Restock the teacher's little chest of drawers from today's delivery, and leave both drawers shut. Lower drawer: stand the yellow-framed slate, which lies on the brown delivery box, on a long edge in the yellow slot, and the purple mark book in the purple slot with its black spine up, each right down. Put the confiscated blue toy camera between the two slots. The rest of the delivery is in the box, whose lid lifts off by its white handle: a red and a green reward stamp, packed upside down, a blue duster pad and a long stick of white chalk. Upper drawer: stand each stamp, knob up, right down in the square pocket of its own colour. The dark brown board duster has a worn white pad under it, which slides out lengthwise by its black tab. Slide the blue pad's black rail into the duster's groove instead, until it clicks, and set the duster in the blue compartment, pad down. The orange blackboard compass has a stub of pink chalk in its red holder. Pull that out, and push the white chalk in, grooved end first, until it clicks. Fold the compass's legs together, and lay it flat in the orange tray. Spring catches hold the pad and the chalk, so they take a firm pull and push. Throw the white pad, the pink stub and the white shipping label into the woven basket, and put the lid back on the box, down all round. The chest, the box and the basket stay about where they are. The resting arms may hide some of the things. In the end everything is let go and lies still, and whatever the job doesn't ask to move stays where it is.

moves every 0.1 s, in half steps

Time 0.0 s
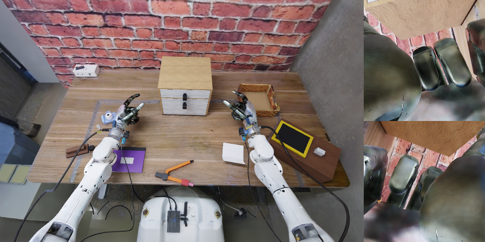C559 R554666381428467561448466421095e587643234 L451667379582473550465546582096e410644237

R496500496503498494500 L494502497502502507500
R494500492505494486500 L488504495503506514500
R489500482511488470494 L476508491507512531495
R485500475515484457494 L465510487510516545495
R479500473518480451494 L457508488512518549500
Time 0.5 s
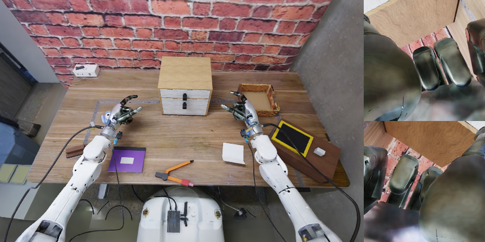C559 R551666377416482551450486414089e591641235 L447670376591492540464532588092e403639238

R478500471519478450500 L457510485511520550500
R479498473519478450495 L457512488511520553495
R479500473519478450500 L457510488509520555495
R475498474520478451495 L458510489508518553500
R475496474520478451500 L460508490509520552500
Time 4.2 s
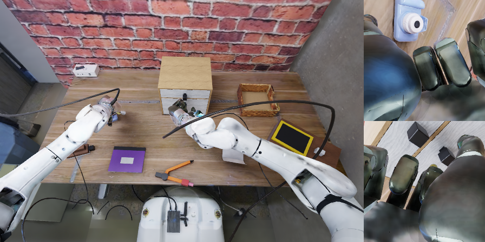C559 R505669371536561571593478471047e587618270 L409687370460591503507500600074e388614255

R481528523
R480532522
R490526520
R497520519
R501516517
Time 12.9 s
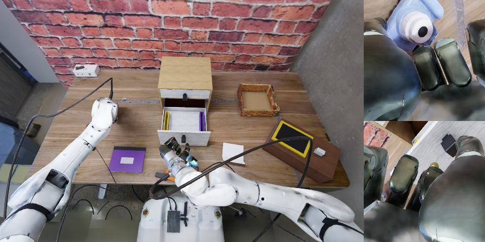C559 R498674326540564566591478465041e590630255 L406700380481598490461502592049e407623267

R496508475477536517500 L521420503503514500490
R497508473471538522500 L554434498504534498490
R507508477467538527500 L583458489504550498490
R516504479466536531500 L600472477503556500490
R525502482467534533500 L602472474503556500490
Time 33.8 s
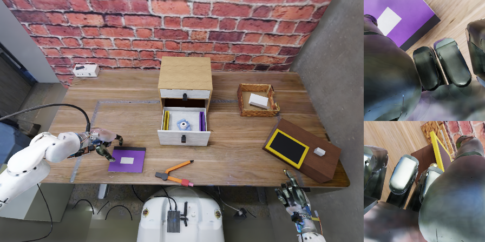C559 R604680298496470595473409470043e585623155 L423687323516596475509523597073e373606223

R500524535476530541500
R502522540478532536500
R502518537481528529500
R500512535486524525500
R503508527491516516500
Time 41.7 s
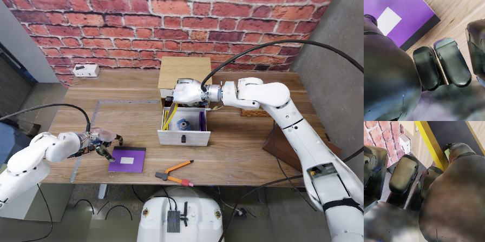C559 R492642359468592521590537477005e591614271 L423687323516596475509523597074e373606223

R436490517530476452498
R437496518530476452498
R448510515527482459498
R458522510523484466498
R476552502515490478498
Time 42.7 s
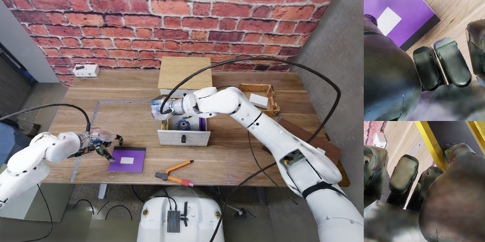C559 R479662362498590543600504498005e578612279 L423687323516596475509523597074e373606223

R500510497
hold
R499494501
R496494502
R497494500
R497494500
R499496501
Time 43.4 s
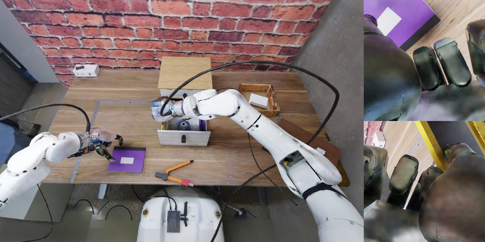C559 R479663361497590544600504498005e579613278 L423687323516596475509523597074e373606223

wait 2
R497500503507502498498
R496506504514502497498
R494518497508500500498
R500530494
R501524490496500499498
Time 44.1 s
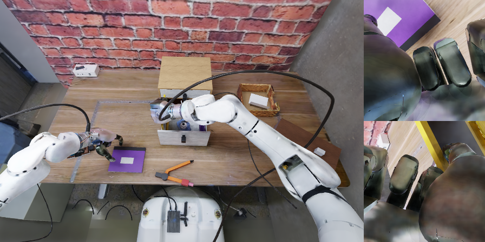C559 R478665362498587549600503498005e579615277 L423687323516596475509523597074e373606223

R502520486493500499498
R501512487
R501512493494500500498
R501516493489500500498
R500514494492500500498
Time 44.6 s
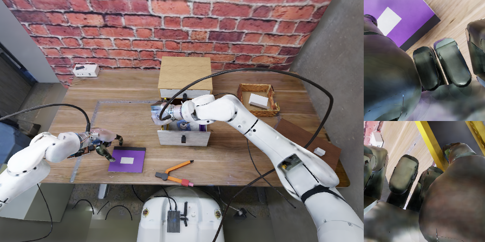C559 R479668360498590544600503497005e578615277 L423687323516596475509523597074e373606223

R500512500493500499498
R500514503493500499498
R500514503493500499498
R500510500
R500504500
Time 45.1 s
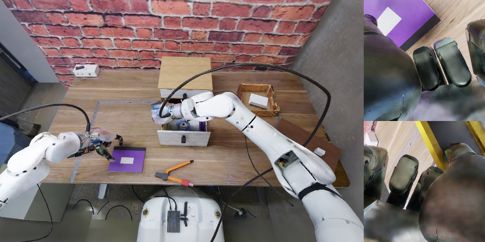C559 R479670361499592540600503497005e576614278 L423687323516596475509523597074e373606223

R500502497
hold
R500504497
R500504497
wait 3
R500514497
R501526499
R501530499
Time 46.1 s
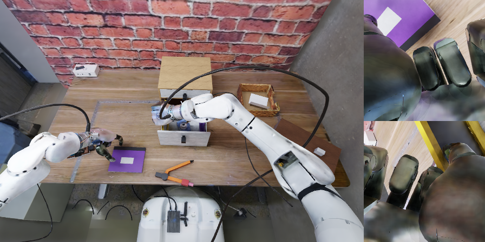C559 R479673361499592540600502497005e576614278 L423687323516596475509523597074e373606223

R500526500
R499520501
R499512499
R500510500
R499512501
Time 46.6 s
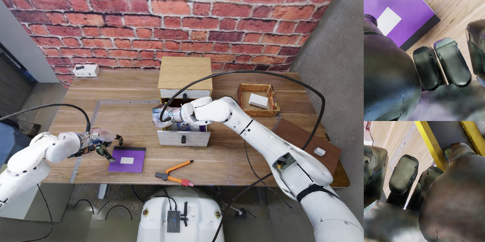C559 R479677361499592540600502497005e575616278 L423687323516596475509523597074e373606223

R500516500
R500516500
R499510501
R500506500
R499504499
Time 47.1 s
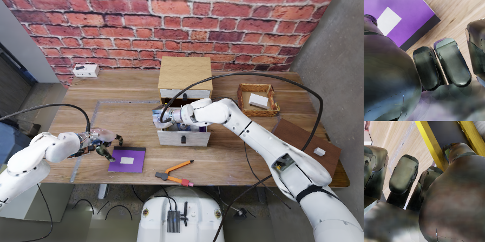C559 R479679361499592540600503497005e575616277 L423687323516596475509523597074e373607223

R500504497
R500504497
R501504499
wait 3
R501502499500500500514 L517522511
R501502499500500500509 L535544521
L532534516497502497500
R500496503500500500512 L530532517
R499494504501500501512 L532542527e531550526
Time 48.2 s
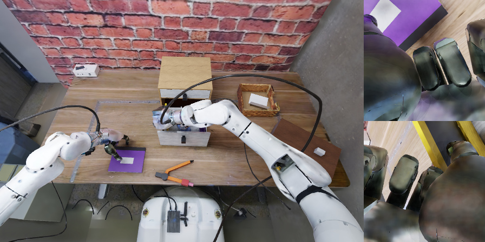C559 R479680360499592539600503497017e575617277 L429695328515596475509524597074e377614227

R499494504501500501517 L530550514
R499496504500500500513 L520544505
R500480500500500500506 L506528503
R498466496 L503514500
R498462496 L500506503
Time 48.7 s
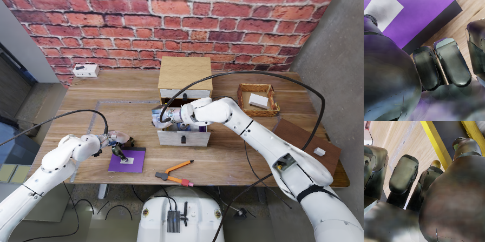C559 R478676360498592539600503497031e576616277 L432702329516595475510524597074e381620230

R501478499 L500506500
R501484499 L500506500
R503484497 L499506499
R501480499 L500508497
R500482500 L500508497
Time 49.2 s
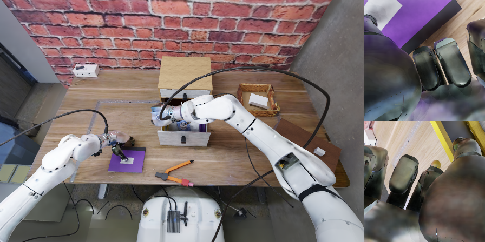C559 R479671359498592539600503497031e577615278 L433702329516595475510524597074e381620230

R500484500 L500508497
R500484497 L500510497
R501484499 L498510496
R500492500 L498510496
R501496501 L498510496
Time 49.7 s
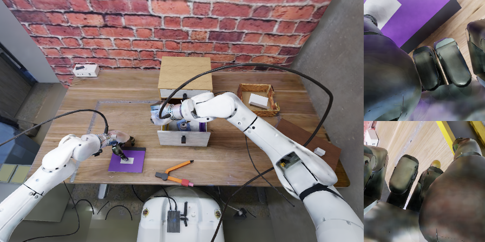C559 R478668359498592540600503497031e577614278 L433702330516596475510523597074e381620230

L498510496
L498510496
L498510493
L498510493
L498510493
L498510493
L498510493
L498510493
L498510493
L498510493
L498510493
L498504487
L498498482
L497498465
L495500455
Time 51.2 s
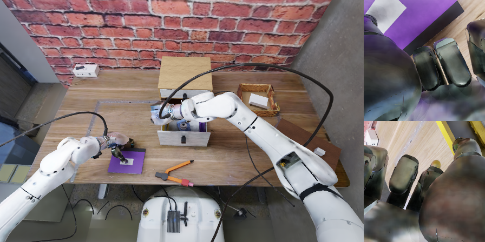C559 R479668359498592540600503497031e577614278 L433702326516595475510524597074e380619227

L495502449
L495504446
L495504446
L496504448
L496504451
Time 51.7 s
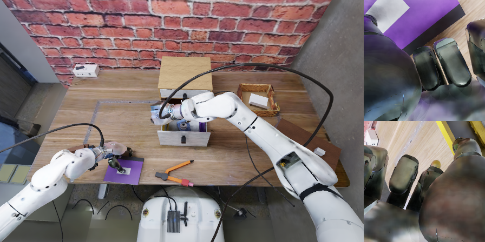C559 R479668359498592540600503497031e577614278 L432702314516596475510523597074e376613219

L497504456
L496502463e499500469
L498502479e505510474
L501502482
L501500482
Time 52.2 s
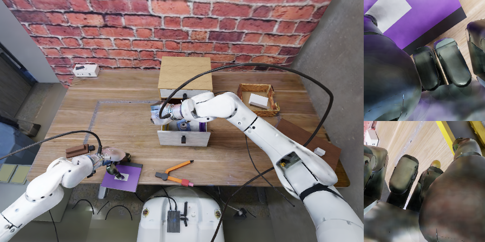C559 R479668359498592540600503497031e577614278 L431702308516595475509524597074e375612213

L501500482
L499500483
L498500482e502506480
L498502482e503508479
L501502487
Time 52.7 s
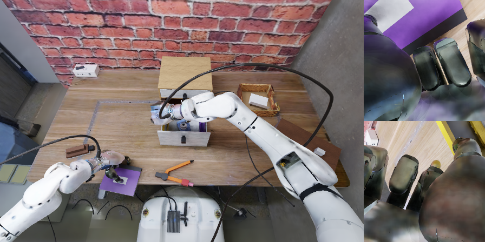C559 R479668359498592540600503497031e577614278 L431702305516595475509524597074e375612209

L501500493
hold
hold
hold
L500490508
L502480518
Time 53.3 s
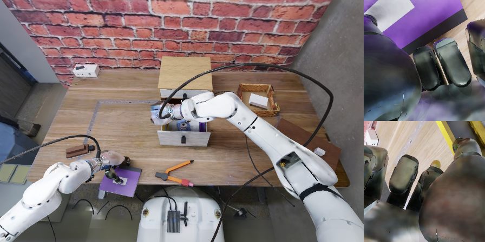C559 R479668359498592540600503497031e577614278 L431701305516595474509525596074e375612208

L501454514501498496500
L497436500501498490500
L488456478499492472496
L480488463497488453500
L467508451492480449494
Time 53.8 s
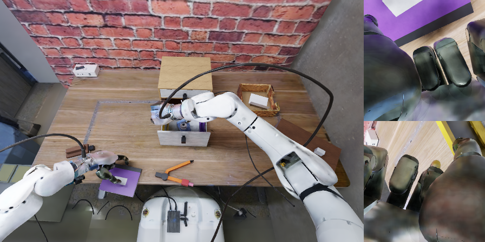C559 R479668359498592540600503497031e577614278 L432692300541587474511524597071e376612200

L462510449489476450495
L468506446486474450495
L468506446484472453500
L469504445481470456495
L471504446478470458500
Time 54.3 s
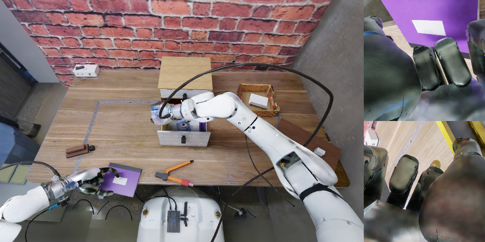C559 R479668359498592540600503497031e577614278 L426691287580556479501534594060e381616187

L474502446474468460495
L476500446473466462500
L476502446470466465494
L476504446466466466500
L479504451466466469495
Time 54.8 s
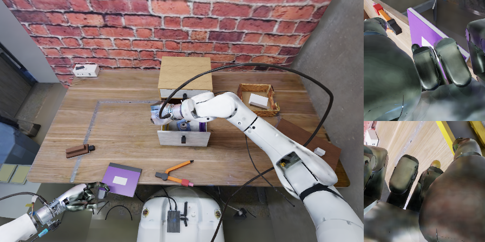C559 R479668359498592540600503497031e577614278 L421690275597522496490558581049e386615175

L484504453465466470500
L487506458463466472500
L487510464461466475500
L491518478458468475495
L495524487458470475495
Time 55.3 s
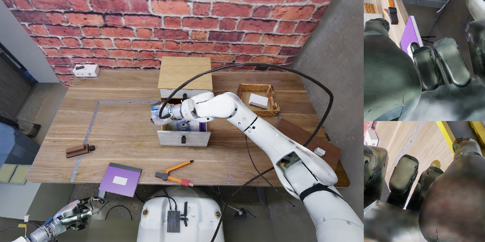C559 R479668359498592540600503497031e577614278 L417692268597500523487584552042e388610166

L497534503458470475500
L501540514458472475500
L505546527459474476500
L507546536461476478500
L504542534467480480500
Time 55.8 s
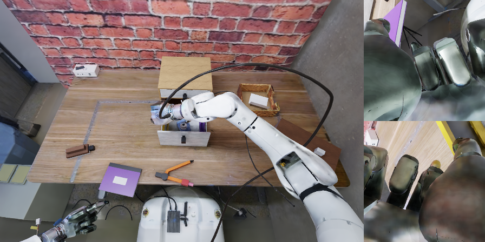C559 R479668359498592540600503497031e577614278 L418703273587493548499599515041e388613170

L503534532474484484500
L502524524483488489500
L502516515490494493500
L500508508494496497500
L499504504
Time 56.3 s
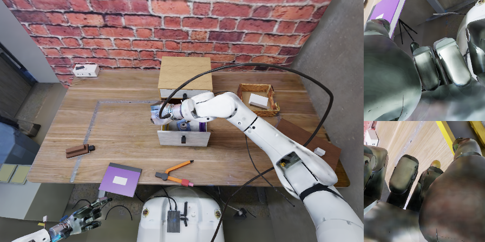C559 R479668359498592540600503497031e577614278 L418707277583493556506600504041e388618175

hold
hold
hold
L511500521
L519500536
L523496537
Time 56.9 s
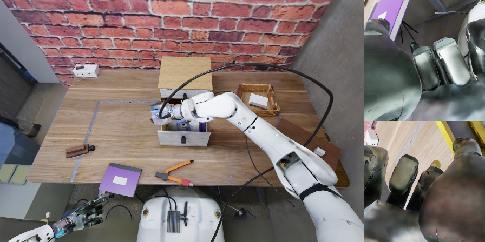C559 R479668359498592540600503497031e577614278 L420707281582494556505600503041e388620177

L521496527
L521498522
L519498518
L516500512
L516500509
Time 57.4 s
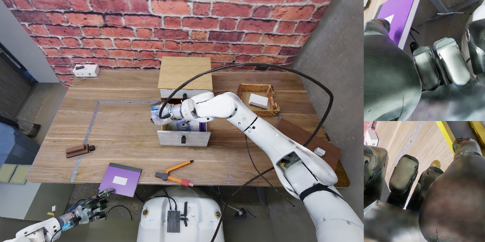C559 R479668359498592540600503497031e577614278 L424707286582494556505600504041e389622179

L515500508
L516498509
L515500508
L513500504
L507500501500502500460
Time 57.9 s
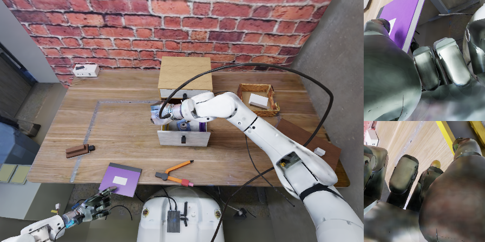C559 R479668359498592540600503497031e577614278 L426707287582493556505600504025e389623180

L503500500500502500460
L503500500500500500494
L501500499500500500494
L501500499500500500494
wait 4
R497490489495502506500 L500486500
R492482479488504510500 L500470500
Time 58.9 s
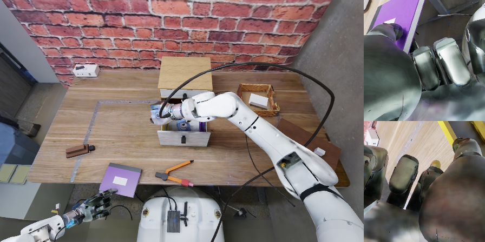C559 R478667358496593537600505496031e577615277 L427705287583494556505600503009e390623178

R484466461474510522500 L500442503506500503494
R476452446463516531500 L500424506509498508494
R466450442456522530500 L503432511522496523494
R462456444454526526500 L504448517536494535494
R452460445454530523505 L511458521541494538494
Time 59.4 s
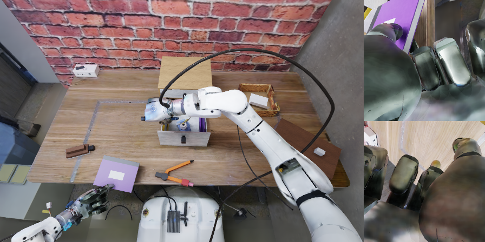C559 R471655344478597505594523473032e576620274 L427692290582500557485596522009e393619168

R448466447454532520505 L515464525543494536494
R440468445457534517500 L520468529541494535494
R438470446458538516500 L521470530541494535494
R440474450467534513500 L521470533543494536494
R447478457475530510500 L520472535541494535494
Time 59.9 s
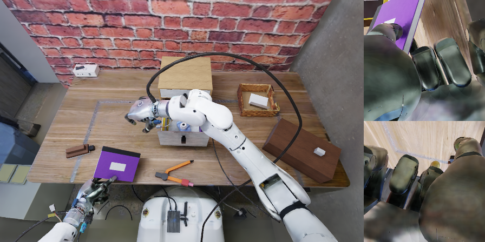C559 R457648332463591482576519438035e567630268 L429684298578507562452570553009e404621160

R463484469485522508500 L519472536543494534494
R475492477490512505500 L517472537541492535494
R490500488494506503500 L514474538541492535494
R494500495 L516472539544494535494
R497502497 L512472538543494534494
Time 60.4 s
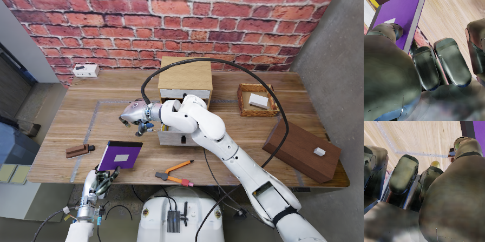C559 R453646329459589480570517431035e563634264 L433678307572508569432525569009e413631164

L512474538541494532494
L507476534537496528494
L506480529529496521494
L501486523519498515494
L499490516513498509494e497514524
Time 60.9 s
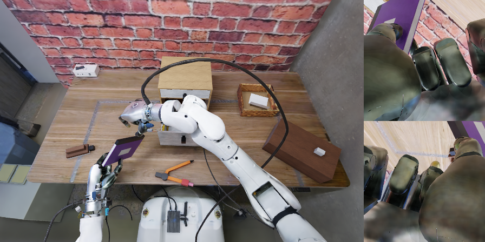C559 R453646329459589480570517431035e563634264 L434674312569506572428493569009e417639173

L498492509507498504494
L502494504
L500496503
L500494503
L500494503
L499496501
L499496501
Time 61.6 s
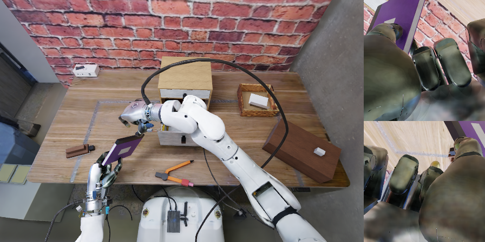C559 R453646329458589480570517431035e562634264 L434673313568505573428490569009e416640174

hold
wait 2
R491518492
R485534484497502500500
R485538478
R486532482
